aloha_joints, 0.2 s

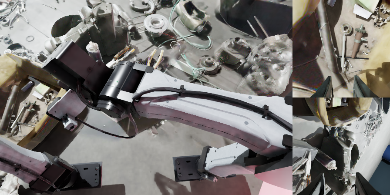R joints 64 90 77 -29 13 -92, 231 157 334, 52 56 -65, 27 62 74, 36. L joints 49 117 100 -69 7 57, 282 523 199, 12 -3 -99, -15 -99 1, 26. Camera -8 -5 728, 42 -6 -91, -7 -100 3
[0.847, 2.045, 1.739, -1.206, 0.115, 0.997, 0.26, 1.111, 1.566, 1.349, -0.510, 0.223, -1.603, 0.36]

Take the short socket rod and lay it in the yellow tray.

done
